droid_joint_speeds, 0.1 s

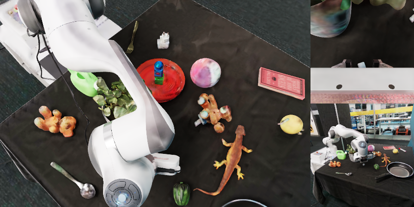R joints -24 49 0 -60 18 85 74, 646 -221 66, -26 44 -86, 82 57 4, 41. Camera 784 -331 758, -30 33 -89, 75 67 0

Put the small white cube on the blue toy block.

[0.01, 0.04, 0.01, -0.12, 0.00, 0.16, -0.04, 0.50]
